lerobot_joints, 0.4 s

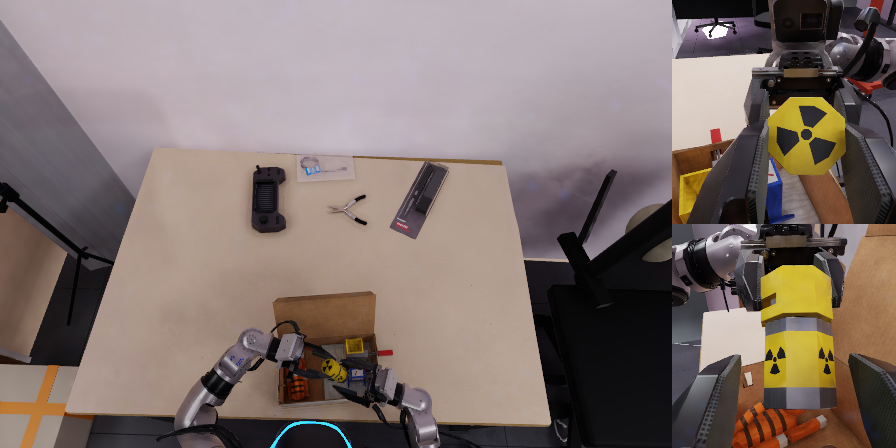R joints -6 -29 -4 -26 38 17 61, 221 -42 152, 25 96 12, 97 -25 -5, 51. L joints -49 45 -27 -6 -51 18 -66, 231 -13 178, -23 -97 -10, -97 23 1, 33. Camera 67 -23 1098, 48 1 -87, 5 -100 2
{"right_j1.pos": -5.7, "right_j2.pos": -28.6, "right_j3.pos": -4.0, "right_j4.pos": -25.8, "right_j5.pos": 38.3, "right_j6.pos": 17.3, "right_j7.pos": 61.0, "right_grip.pos": 63, "left_j1.pos": -49.3, "left_j2.pos": 44.7, "left_j3.pos": -26.8, "left_j4.pos": -5.5, "left_j5.pos": -50.8, "left_j6.pos": 18.0, "left_j7.pos": -66.2, "left_grip.pos": 40}

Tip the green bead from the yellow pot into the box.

{"right_j1.pos": -6.2, "right_j2.pos": -28.3, "right_j3.pos": -3.7, "right_j4.pos": -25.9, "right_j5.pos": 37.6, "right_j6.pos": 17.6, "right_j7.pos": 60.8, "right_grip.pos": 19, "left_j1.pos": -49.3, "left_j2.pos": 44.7, "left_j3.pos": -26.7, "left_j4.pos": -5.4, "left_j5.pos": -50.8, "left_j6.pos": 18.0, "left_j7.pos": -66.3, "left_grip.pos": 26}
